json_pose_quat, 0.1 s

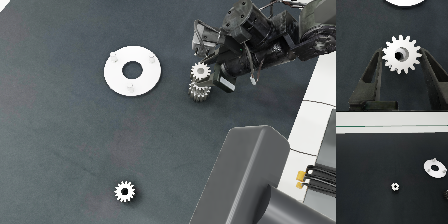R 318 59 97, 61 12 -78, 19 -98 0, 41. Camera 253 363 659, 15 -33 -93, -90 -43 0
{"arm": {"position": [0.318, 0.059, 0.097], "rotation": [0.032, -0.940, -0.090, -0.327], "gripper": 0.041}}

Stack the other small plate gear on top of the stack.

{"arm": {"position": [0.313, 0.058, 0.085], "rotation": [0.028, -0.942, -0.090, -0.321], "gripper": 0.000}}
